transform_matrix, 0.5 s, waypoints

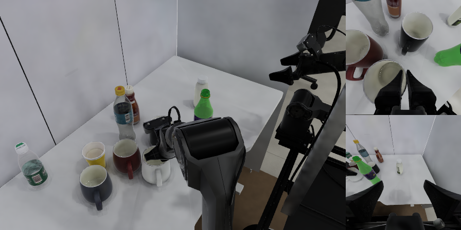R 97 -314 266, 88 -2 -47, -2 -100 1, 100. L 294 60 77, 37 -34 -87, -55 -83 9, 10. Camera -41 519 754, 41 -62 -67, -83 -56 0
right matrix: 0.470 -0.018 0.882 0.097 0.001 -1.000 -0.021 -0.314 0.883 0.011 -0.470 0.266; gripper: 0.100
left matrix: 0.749 -0.549 0.370 0.294 -0.442 -0.831 -0.337 0.060 0.493 0.089 -0.865 0.077; gripper: 0.010

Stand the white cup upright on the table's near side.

left matrix: 0.750 -0.546 0.373 0.293 -0.442 -0.833 -0.331 0.061 0.492 0.083 -0.867 0.121; gripper: 0.000
